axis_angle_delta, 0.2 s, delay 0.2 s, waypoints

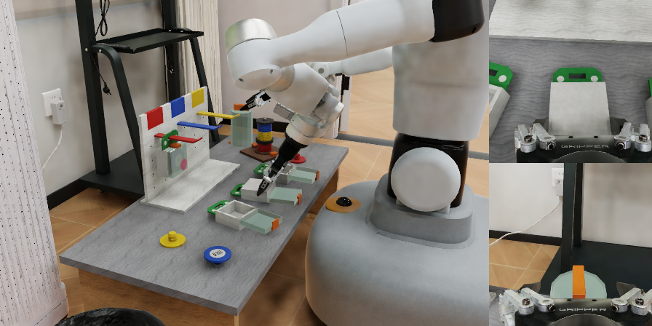R 630 -346 408, 86 16 -48, 19 -98 0, 97. L 412 22 293, 50 2 -87, 4 -100 0, 76. Camera -23 1165 877, 36 -85 -38, -92 -39 0

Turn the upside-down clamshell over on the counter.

right position: -3.4 0.4 2.5; rotation: -0.09 -0.87 0.48 0.6; gripper: 9.8
left position: 0.1 0.1 2.7; rotation: -0.04 -0.92 -0.38 9.6; gripper: 6.2
